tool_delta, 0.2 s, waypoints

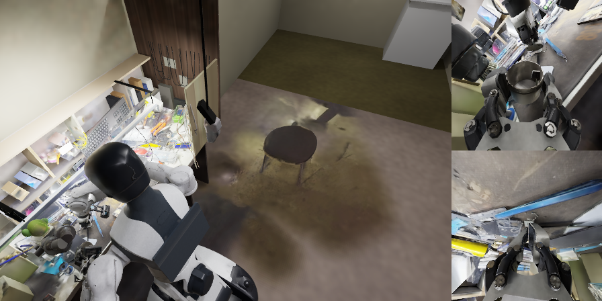R -759 1274 611, -21 98 -5, 25 0 -97, 0. L -689 1227 462, -52 8 85, 70 61 37, 59. Camera 1293, 0 74 67, 100 0 0

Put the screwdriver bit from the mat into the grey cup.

R502501506499501500500 L498500498500499489489
